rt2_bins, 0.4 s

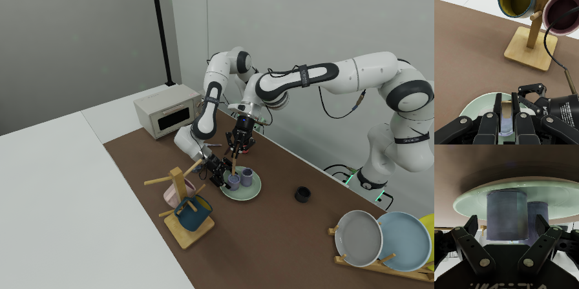R 554 -10 42, -32 76 -56, -92 -39 1, 84. L 555 -13 214, 66 28 -70, 39 -92 -1, 14. Camera 993 370 787, -49 -56 -66, -75 66 0

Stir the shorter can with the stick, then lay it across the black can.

0 128 128 127 128 128 128 127 128 128 124 128 128 128 254
